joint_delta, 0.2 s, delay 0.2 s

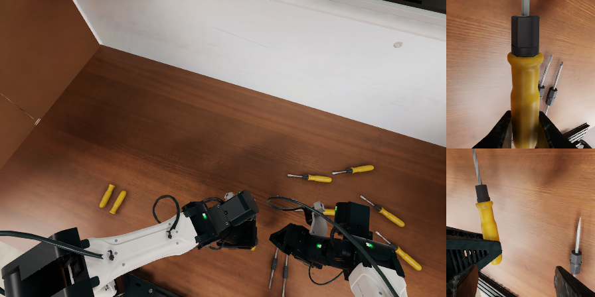R joints 5 90 56 -54 -36 8, 251 -122 112, -3 59 -81, -3 -81 -59, 56. L joints -42 96 52 -18 23 -64, 230 -51 74, 5 -58 -81, 26 -78 57, 17. Camera 164 3 771, 38 15 -91, 36 -93 0

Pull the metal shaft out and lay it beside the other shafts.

R493521509518413479501 L480452421595565600483
